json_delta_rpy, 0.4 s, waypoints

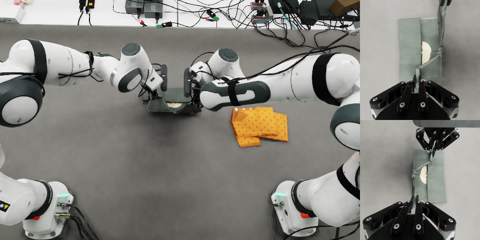R 425 -90 113, 0 24 -97, 100 0 0, 11. L 487 97 57, 0 -18 -98, -100 -2 1, 12. Camera -49 4 1023, 39 -3 -92, -1 -100 3

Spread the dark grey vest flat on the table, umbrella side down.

{"right": {"position": {"x": 9.2, "y": 9.8, "z": -1.4}, "rotation": {"roll": 1.7, "pitch": 0.1, "yaw": 0.2}, "grip": 0.00}, "left": {"position": {"x": 12.8, "y": -4.3, "z": -9.0}, "rotation": {"roll": 0.0, "pitch": -0.2, "yaw": -1.2}, "grip": 0.00}}
